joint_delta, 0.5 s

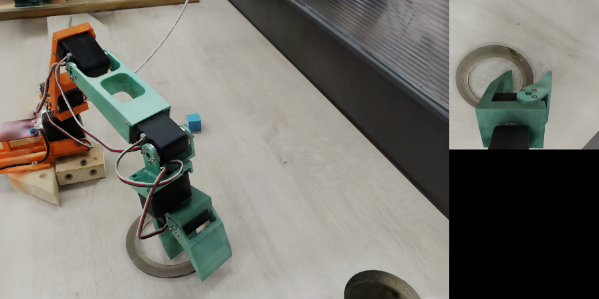R joints 59 26 -17 68 9, 123 -192 14, 6 -11 -99, 53 -84 12, 43. Camera 94 -456 367, 17 75 -63, 97 -22 0

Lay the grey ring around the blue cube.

R498567401549498485
